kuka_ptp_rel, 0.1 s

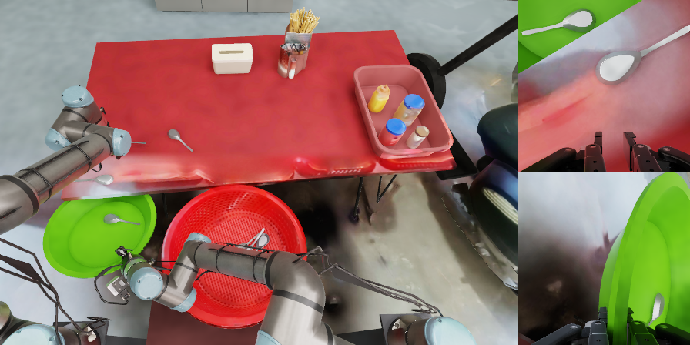R joints 158 -23 59 -166 -102 111, 282 413 -28, 43 50 -75, 57 49 66, 18. L joints 77 -61 95 -123 -90 13, 644 490 64, 0 0 -100, 43 90 0, 26. Camera -2 -2 1078, 49 -4 -87, -2 -100 3

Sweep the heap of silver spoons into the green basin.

R: GRIP(0.2)
L: PTP_REL {A1 0.45, A2 2.67, A3 -4.36, A4 1.69, A5 0.00, A6 -2.16}
L: GRIP(25.9)
